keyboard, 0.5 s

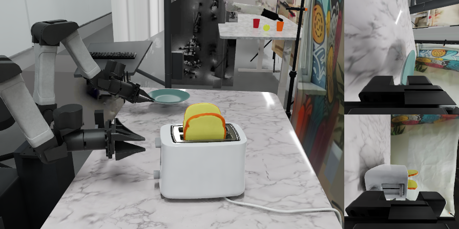R -81 418 773, 99 1 14, 1 -100 1, 28. L -84 495 1300, 75 46 48, 38 -89 25, 5. Camera 561, 0 40 92, 100 0 0

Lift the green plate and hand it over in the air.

R> x1 L> r3 x5
